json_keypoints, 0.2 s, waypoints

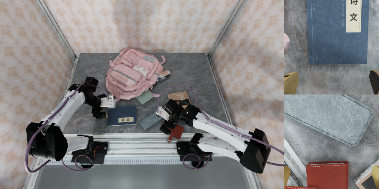R 141 -149 66, 20 22 -96, 86 -51 6, 97. L 206 212 97, 2 -33 -94, -100 -6 0, 84. Camera -114 0 849, 49 0 -87, -1 -100 0
{"right": {"points": [117.2, -174.5, 181.2, 90.8, -118.6, 62.9, 191.0, -178.6, 70.0]}, "left": {"points": [204.4, 252.5, 210.2, 154.3, 209.1, 97.3, 258.5, 215.6, 96.8]}}

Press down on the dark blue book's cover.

{"right": {"points": [106.7, -181.0, 191.1, 87.6, -114.6, 76.7, 187.5, -175.8, 84.7]}, "left": {"points": [204.4, 252.4, 210.2, 154.4, 208.9, 97.5, 258.0, 215.4, 96.9]}}
